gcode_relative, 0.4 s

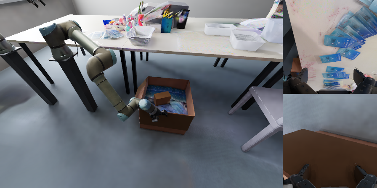R -157 -1182 -428, 28 -48 -83, -10 85 -52, 87. L 416 93 274, 3 -57 -82, 100 6 0, 87. Camera -739 -1131 450, 68 15 -72, 20 -98 -2

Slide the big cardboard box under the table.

T1 G91 G1 X2.9 Y-0.4 Z1.0 A0.0 B0.0 C0.0 S87.6
T2 G91 G1 X0.0 Y0.0 Z0.0 A0.0 B0.0 C0.0 S87.3
